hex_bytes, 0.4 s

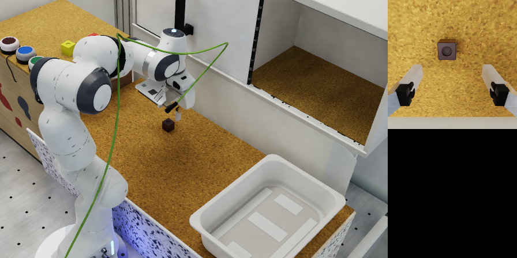R -16 1181 1468, -2 100 1, 71 2 -71, 81. Camera 1277, 4 65 76, 100 -6 0

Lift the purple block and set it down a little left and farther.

8587AB8BE7D48007EC000
